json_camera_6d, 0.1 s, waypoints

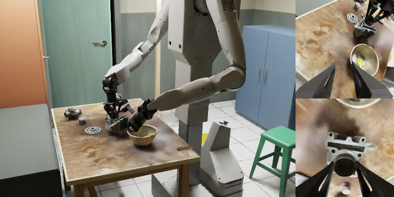R -206 101 1954, 12 95 30, -51 32 -80, 58. L -86 156 1693, -45 53 72, 49 -52 70, 44. Base. Camera 883, 0 -94 -34
{"right": {"position": [-0.206, 0.101, 1.954], "rotation": [0.852, 0.053, -0.521, -0.510, 0.317, -0.800], "gripper": 0.058}, "left": {"position": [-0.086, 0.156, 1.693], "rotation": [-0.743, -0.669, 0.028, 0.493, -0.519, 0.698], "gripper": 0.044}, "base": [0.000, 0.000, 0.000]}

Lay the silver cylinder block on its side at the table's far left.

{"right": {"position": [-0.205, 0.101, 1.953], "rotation": [0.852, 0.053, -0.521, -0.509, 0.317, -0.800], "gripper": 0.017}, "left": {"position": [-0.086, 0.156, 1.693], "rotation": [-0.741, -0.671, 0.026, 0.494, -0.518, 0.698], "gripper": 0.044}, "base": [0.000, 0.000, -0.001]}
